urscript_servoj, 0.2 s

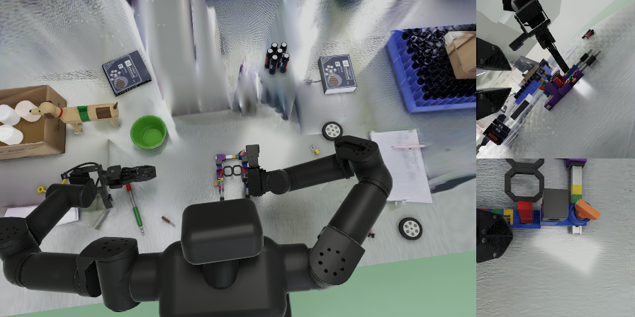R joints -83 -42 126 -126 -132 -11 -62, 324 -110 30, 26 1 -96, 3 -100 0, 0. L joints -34 78 -73 -86 -97 0 68, 338 273 140, 16 -96 -22, 72 26 -64, 24. Camera 43 -41 1224, 30 -1 -96, -4 -100 -1
servoj([-1.4467, -0.7370, 2.2068, -2.1909, -2.3084, -0.2006, -1.0856]) # right
rq_move(255) # right
servoj([-0.5987, 1.3539, -1.2712, -1.4955, -1.6938, 0.0043, 1.1849]) # left
rq_move(199) # left

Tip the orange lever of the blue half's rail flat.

servoj([-1.4460, -0.7364, 2.2070, -2.1902, -2.3076, -0.2015, -1.0854]) # right
rq_move(200) # left
